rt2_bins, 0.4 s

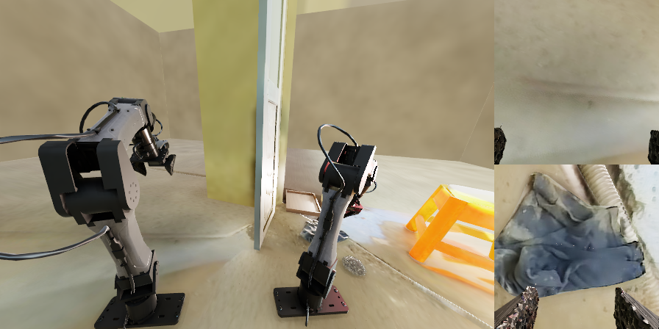R 257 -466 121, 31 11 -95, -9 -99 -14, 52. L 266 279 309, 47 2 -88, 4 -100 0, 94. Camera -307 -8 511, 96 -8 -28, -7 -100 4

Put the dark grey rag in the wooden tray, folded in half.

0 127 107 108 133 133 126 114 128 128 128 128 128 128 0
